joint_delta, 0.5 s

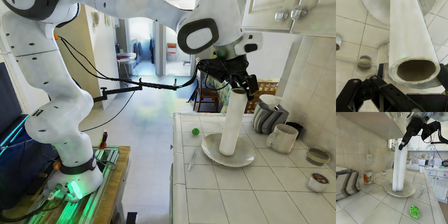R joints -5 -9 8 -123 14 142 -23, 619 62 268, 46 16 -87, -31 95 1, 78. Camera 341 -504 490, 1 89 -46, 100 -1 1

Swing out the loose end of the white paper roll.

R476553527547392532683499
